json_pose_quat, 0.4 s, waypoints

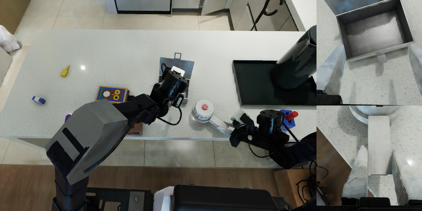R 305 -161 46, 49 62 -61, 78 -63 -2, 26. L 408 42 126, 70 -21 -68, -38 -92 -10, 70. Camera 72 74 691, 43 2 -90, 4 -100 0
{"right": {"position": [0.305, -0.161, 0.046], "rotation": [0.197, -0.812, -0.382, -0.394], "gripper": 0.026}, "left": {"position": [0.408, 0.042, 0.126], "rotation": [0.032, 0.896, -0.196, 0.396], "gripper": 0.070}}

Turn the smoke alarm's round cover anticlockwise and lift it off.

{"right": {"position": [0.299, -0.139, 0.056], "rotation": [0.270, -0.720, -0.527, -0.362], "gripper": 0.000}, "left": {"position": [0.367, 0.056, 0.119], "rotation": [0.031, 0.926, -0.280, 0.252], "gripper": 0.083}}
